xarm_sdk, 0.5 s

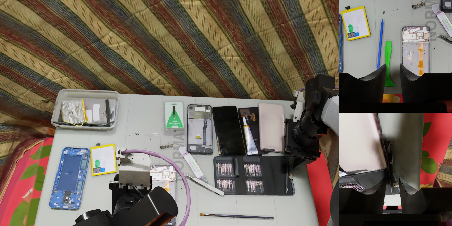R 311 -291 14, -1 0 -100, -18 -98 0, 24. L 195 96 77, 73 1 -69, 0 -100 -2, 25. Camera 38 22 784, 46 1 -89, 4 -100 1
right.set_servo_cartesian([311.2, -291.3, 14.4, -180.0, 0.7, -10.1])
right.set_gripper_position(239)
left.set_servo_cartesian([194.8, 95.9, 76.7, -178.3, -46.5, -1.3])
left.set_gripper_position(240)

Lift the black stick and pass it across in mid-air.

right.set_servo_cartesian([311.4, -291.7, 13.5, -179.9, 0.8, -10.1])
right.set_gripper_position(0)
left.set_servo_cartesian([194.9, 95.8, 76.7, -178.4, -46.5, -1.3])
left.set_gripper_position(247)
